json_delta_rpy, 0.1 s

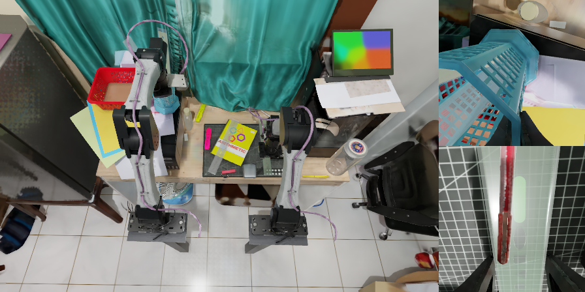R 342 -226 15, -2 0 -100, 3 -100 0, 39. L 472 228 313, 26 7 -96, -93 -26 -27, 5. Camera -154 3 1081, 46 0 -89, 2 -100 1

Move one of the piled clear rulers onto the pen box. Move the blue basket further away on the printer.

{"right": {"position": {"x": 1.1, "y": -0.8, "z": -0.2}, "rotation": {"roll": 0.0, "pitch": -0.2, "yaw": -0.1}, "grip": 0.37}, "left": {"position": {"x": 0.3, "y": -0.4, "z": 0.1}, "grip": 0.00}}
